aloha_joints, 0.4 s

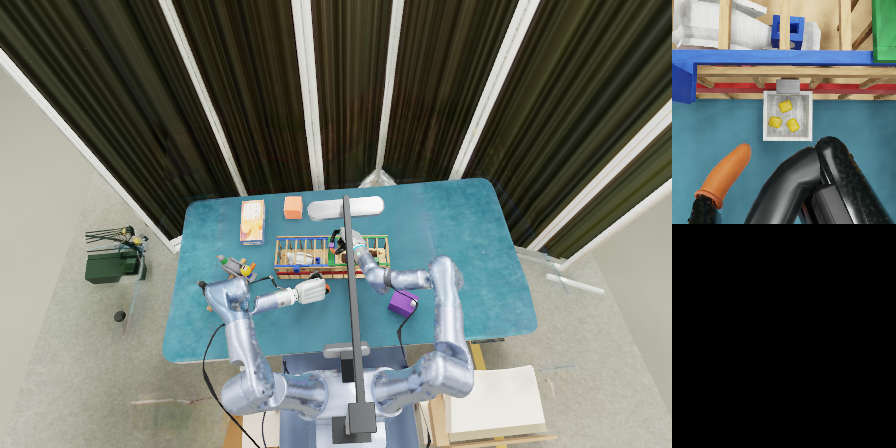R joints 75 -88 29 -86 5 51 -30, 507 26 157, 5 94 -35, 100 -6 -4, 19, tips -35 95 112, -58 112 138, -43 77 79, -57 76 66, -73 78 57. L joints -74 -88 36 -76 86 77 50, 389 98 75, 40 -1 -92, -5 -100 -1, 56, tips 16 86 129, 34 138 143, 30 84 80, 44 81 69, 59 84 56. Camera -103 22 1354, 51 -1 -86, -6 -100 -2
[-1.284, -1.543, 0.629, -1.328, 1.503, 1.352, 0.878, 0.56, 0.016, 0.086, 0.129, 0.034, 0.138, 0.143, 0.030, 0.084, 0.080, 0.044, 0.081, 0.069, 0.059, 0.084, 0.056, 1.311, -1.541, 0.503, -1.505, 0.090, 0.889, -0.526, 0.19, -0.035, 0.095, 0.112, -0.058, 0.112, 0.138, -0.043, 0.077, 0.079, -0.057, 0.076, 0.066, -0.073, 0.078, 0.057]

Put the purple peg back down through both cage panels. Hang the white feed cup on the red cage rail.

[-1.302, -1.502, 0.632, -1.404, 1.504, 1.359, 0.912, 0.62, 0.016, 0.086, 0.129, 0.034, 0.138, 0.143, 0.030, 0.084, 0.080, 0.044, 0.081, 0.069, 0.059, 0.084, 0.056, 1.314, -1.547, 0.499, -1.496, 0.094, 0.891, -0.527, 0.00, -0.035, 0.095, 0.112, -0.058, 0.112, 0.138, -0.043, 0.077, 0.079, -0.057, 0.076, 0.066, -0.073, 0.078, 0.057]
